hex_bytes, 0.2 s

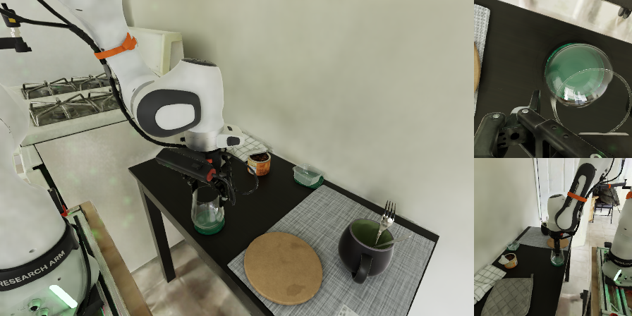R -73 425 466, 0 100 0, -85 0 52, 88. Camera 518, 0 53 85, 100 -1 0

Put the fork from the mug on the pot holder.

807801802800800800000
